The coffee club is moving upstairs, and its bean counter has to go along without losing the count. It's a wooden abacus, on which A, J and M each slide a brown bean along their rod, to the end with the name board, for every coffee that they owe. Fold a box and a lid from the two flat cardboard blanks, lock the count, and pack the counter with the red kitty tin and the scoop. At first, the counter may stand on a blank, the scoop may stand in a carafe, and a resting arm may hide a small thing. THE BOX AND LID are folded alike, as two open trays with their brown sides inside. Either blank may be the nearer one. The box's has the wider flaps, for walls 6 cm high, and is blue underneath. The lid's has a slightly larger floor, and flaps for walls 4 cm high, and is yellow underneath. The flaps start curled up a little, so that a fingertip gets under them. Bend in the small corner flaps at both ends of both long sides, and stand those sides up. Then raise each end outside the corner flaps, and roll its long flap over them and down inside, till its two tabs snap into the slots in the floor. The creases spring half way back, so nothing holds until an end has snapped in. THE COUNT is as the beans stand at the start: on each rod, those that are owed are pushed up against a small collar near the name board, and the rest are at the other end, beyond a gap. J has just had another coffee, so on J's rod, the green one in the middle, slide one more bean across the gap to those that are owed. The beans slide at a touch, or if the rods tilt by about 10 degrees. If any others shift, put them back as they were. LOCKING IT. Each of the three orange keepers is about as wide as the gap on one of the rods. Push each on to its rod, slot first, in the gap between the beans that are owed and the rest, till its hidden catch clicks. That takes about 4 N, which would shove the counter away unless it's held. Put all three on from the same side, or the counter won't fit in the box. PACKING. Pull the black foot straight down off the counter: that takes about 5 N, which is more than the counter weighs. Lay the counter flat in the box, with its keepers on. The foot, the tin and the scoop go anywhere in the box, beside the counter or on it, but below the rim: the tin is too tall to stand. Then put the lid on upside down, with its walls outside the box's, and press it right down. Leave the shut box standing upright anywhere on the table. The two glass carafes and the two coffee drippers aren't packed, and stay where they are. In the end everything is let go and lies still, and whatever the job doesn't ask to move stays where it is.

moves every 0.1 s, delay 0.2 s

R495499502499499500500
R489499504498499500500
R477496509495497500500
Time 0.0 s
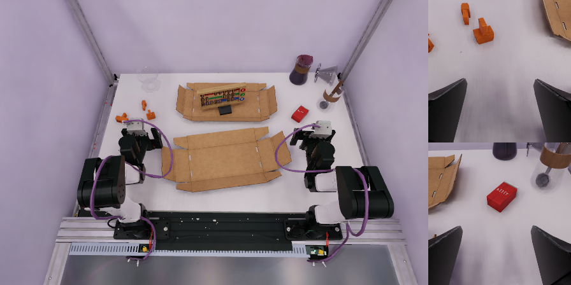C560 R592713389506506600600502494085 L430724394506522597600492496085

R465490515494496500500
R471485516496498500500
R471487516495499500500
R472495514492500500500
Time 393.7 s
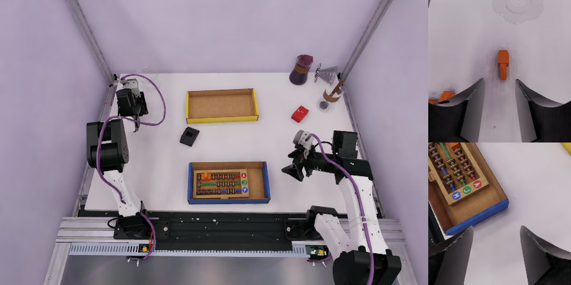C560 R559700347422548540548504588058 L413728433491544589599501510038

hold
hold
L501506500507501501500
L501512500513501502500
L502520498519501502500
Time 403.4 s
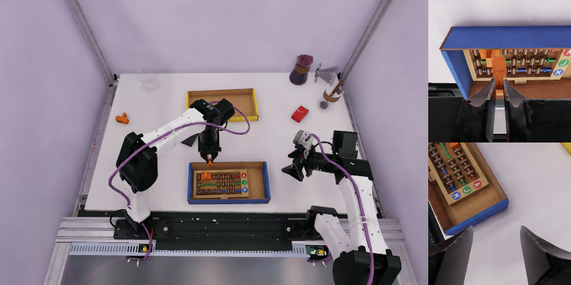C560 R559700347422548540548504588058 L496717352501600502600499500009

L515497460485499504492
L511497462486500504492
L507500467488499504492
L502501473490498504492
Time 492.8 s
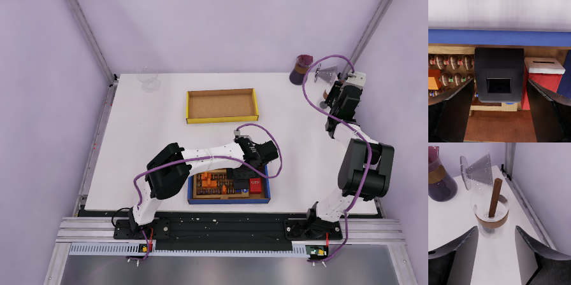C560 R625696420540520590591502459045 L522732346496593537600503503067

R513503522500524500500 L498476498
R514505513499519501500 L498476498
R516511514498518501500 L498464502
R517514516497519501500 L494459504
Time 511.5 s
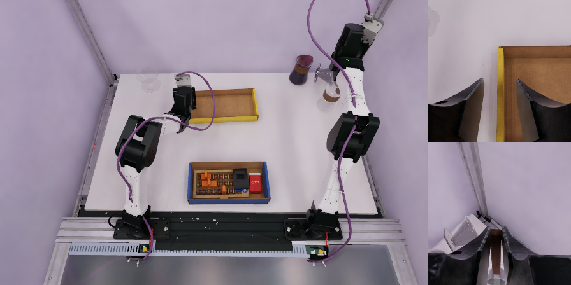C560 R641670445573522565567500426013 L465723438494534594600502506040

R470481473497487498490
R463471473498484497490
R459473475497483497490
R461484477496484498490
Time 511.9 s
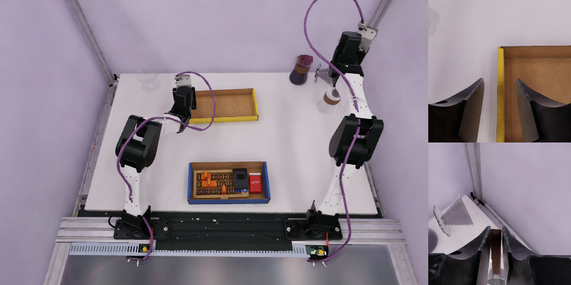C560 R636672437567528569573492432013 L465723438494534594600502506040

R460490475494483498490
R459495471491482498490
R463498472491484498490
R461497470490483498490
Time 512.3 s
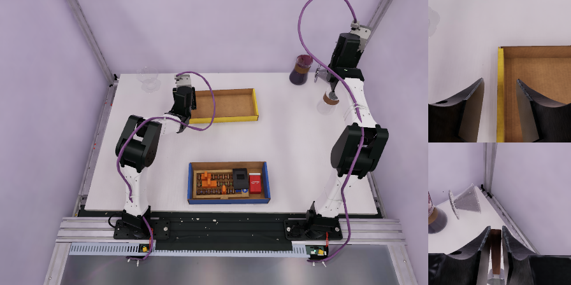C560 R627670432558530576581488443013 L465723438494534594600502506040

R460498468490482498490
R464502470490483498490
R462505467489483498490
R461506466489482498490
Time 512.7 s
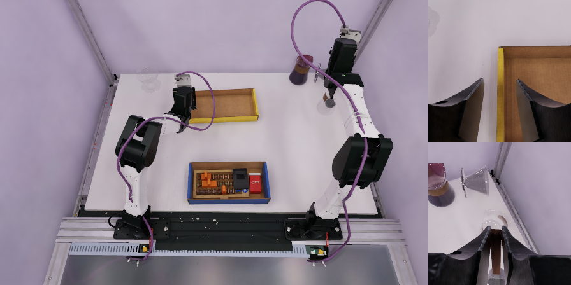C560 R616670424545538581589481459013 L465723438494534594600502506040

R465508469490484498490
R464510466489483498490
R464510465489482498490
R467511467489484499490
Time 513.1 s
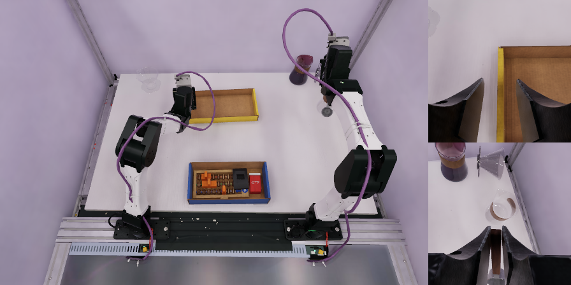C560 R606671417534544583594476474013 L465723438494534594600502506040

R465512465489483499490
R464513464489483498490
R467515466489484498490
R466515464488483498490
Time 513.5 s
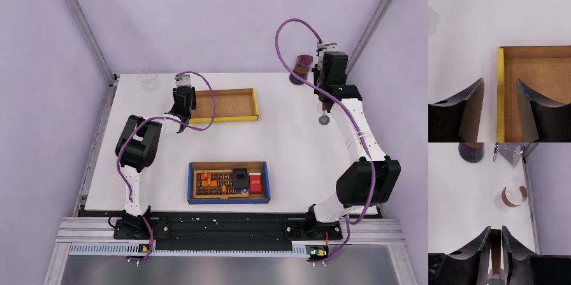C560 R597674409523552582596473491013 L465723438494534594600502506040

R467515464488483498490
R470515465489484498490
R468516463488484498490
R467517461487483498490
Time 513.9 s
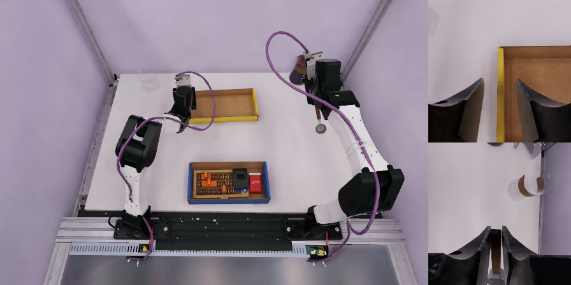C560 R589677403513558580595471506013 L465723438494534594600502506040

R470516464488485499490
R469518462487484498490
R469518460487483498490
R472517462488485498490
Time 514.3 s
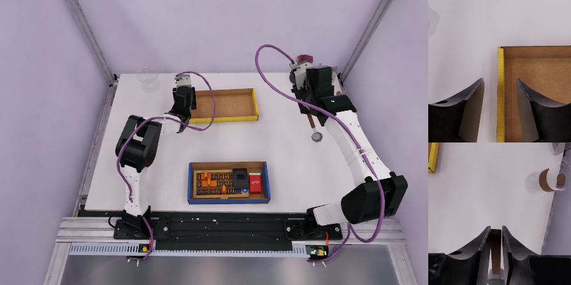C560 R579680395503566575593470523013 L465723438494534594600502506040

R470518460487484498490
R471518459487484498490
R473517462488485498490
R472519460487484498490
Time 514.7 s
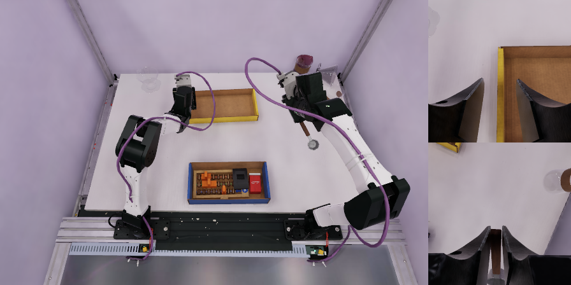C560 R569683386493573568587471540013 L465723438494534594600502506040

R472519458486484497490
R475517461487486497490
R473518460486485497490
R473519460486485497490
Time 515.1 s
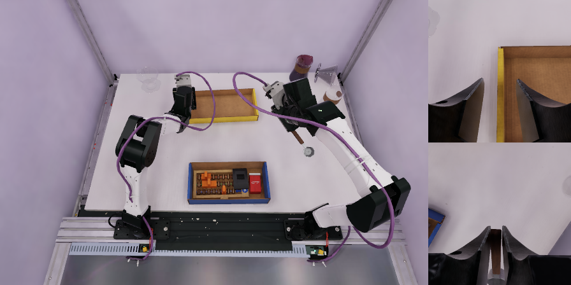C560 R559687377484580558579475556013 L465723438494534594600502506040

R475518463487486497490
R472519462486485497490
R471521463485485497490
R472521465486486496490
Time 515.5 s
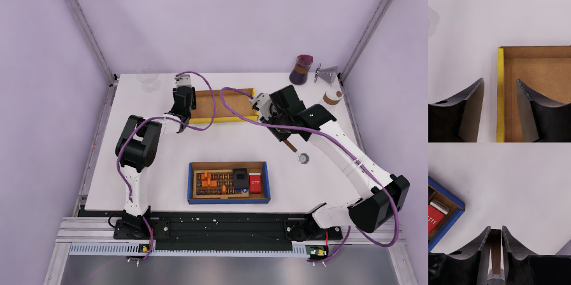C560 R550690369478584549569479569013 L465723438494534594600502506040

R470520465486486496490
R468517465486486497490
R469515468487487497490
R467514468486488498490
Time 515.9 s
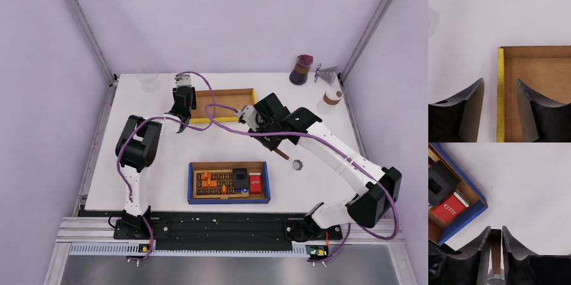C560 R540696361475590535556484581013 L465723438494534594600502506040

R467514467486488498490
R468513467486488498490
R466513466486488497490
R466513466486487497490
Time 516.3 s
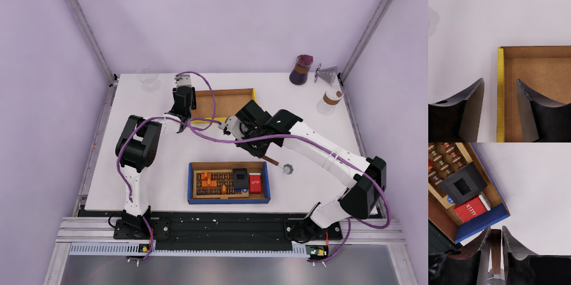C560 R530700355473593524545490589013 L465723438494534594600502506040

R468512467486488497490
R468513465486487497490
R469513464486487496490
R470512465486487496490
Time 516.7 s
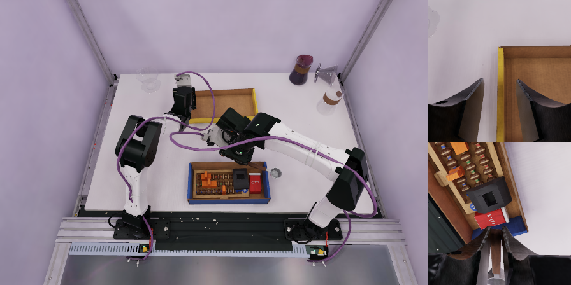C560 R517704347472596510531499595013 L465723438494534594600502506040

R469513464485486496490
R470514464485485495490
R473513465486485495490
R476516466486486495490
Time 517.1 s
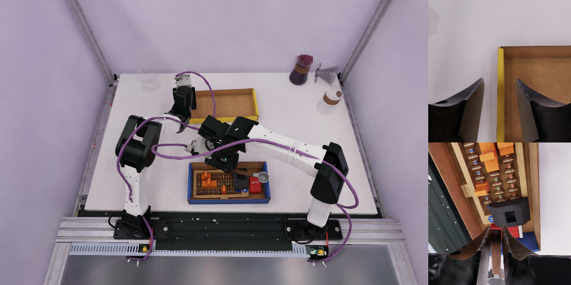C560 R504708340473596497519508598013 L465723438494534594600502506040

R481518468487488495490
R489514474489491496490
R493516478491493496490
R497515481492494497490
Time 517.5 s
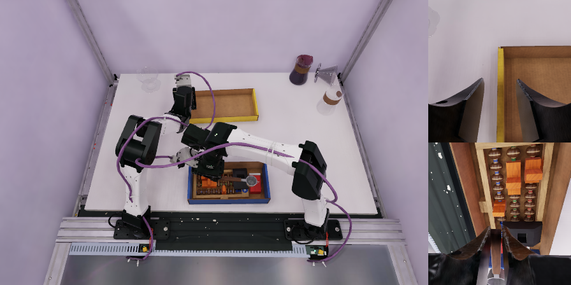C560 R496713335476596488509515598013 L465723438494534594600502506040

R496515483493495497490
R497512485494496498490
R497512486494496498490
R497510487495496499490
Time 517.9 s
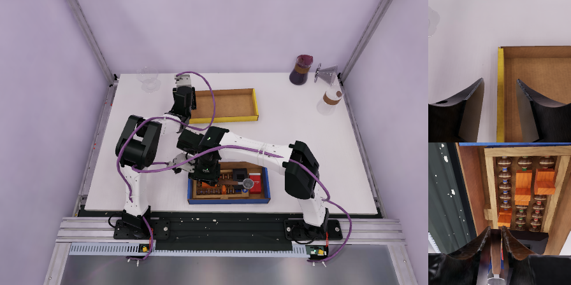C560 R493719332479596482505519598013 L465723438494534594600502506040

R498511487495496499490
R498512486495496498490
R499512485494497498490
R500513485494497497490
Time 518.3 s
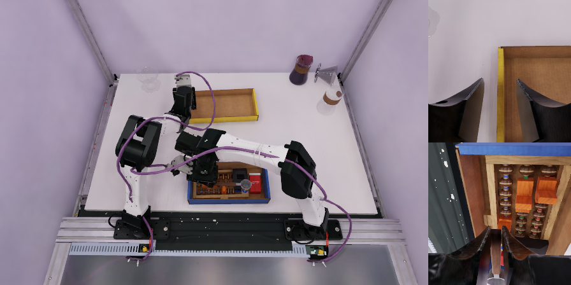C560 R491720332478596482503519598013 L465723438494534594600502506040

R501513485494497497490
R502510486495497497490
R504508486495497497490
R505506486495498497490
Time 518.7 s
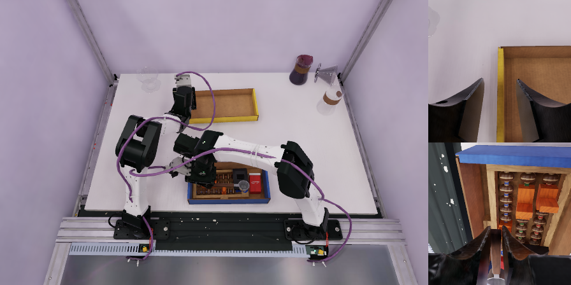C560 R490722332478596481502520598013 L465723438494534594600502506040

R506505487495498497490
R506505487495498497490
R506505486495498497490
R506505487495498496490
R506505486495498496490
R507505486495498496490
R507505486495498496490
R507504487495498497490
R507504487495498497490
R507504487495498497490
R507504487495498497490
R507504487495498496490
R507504488495499496490
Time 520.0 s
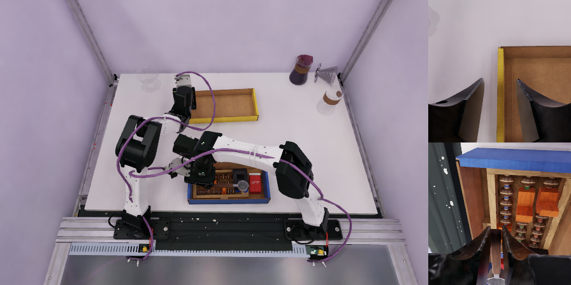C560 R490723331478595480501521598013 L465723438494534594600502506040

R506503490496499497490
R506504492497499497490
R506504493497500497490
R507504494497500496490
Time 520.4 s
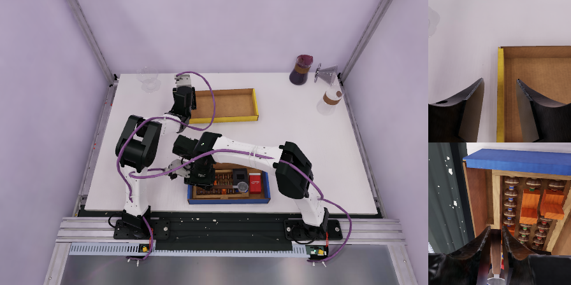C560 R489723330478595478500522597013 L465723438494534594600502506040

R506503494498500497490
R506503494498500497490
R506503494498500497490
R506503494498500497490
R506502494498500497490
R506502494498500497490
R506505493498500497490
R507508491498499497490
R508510490498499497490
R506511490
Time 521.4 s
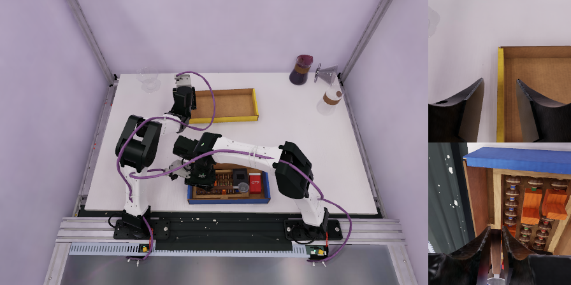C560 R490724329479595478500523597013 L465723438494534594600502506040

R504510492
R502510494
R501511496
R499511497
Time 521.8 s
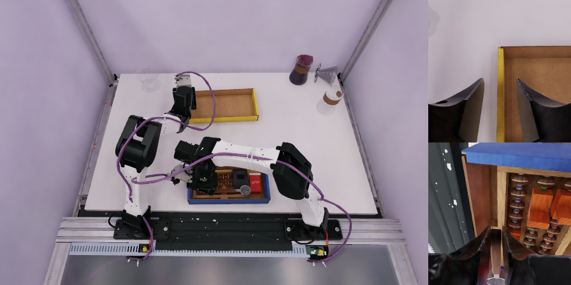C560 R492729327482595476500524597013 L465723438494534594600502506040

R499507497
R499507497
R500508497
R501510496
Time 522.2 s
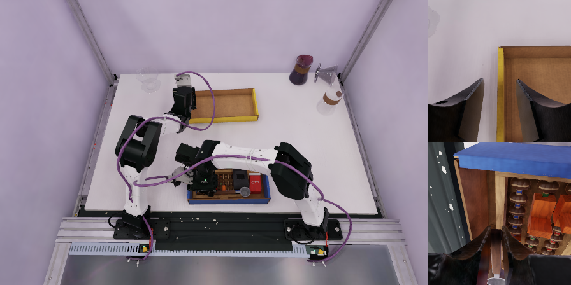C560 R492732327481595477499524597013 L465723438494534594600502506040

R502511496
R502511496
R502512496
R502510496
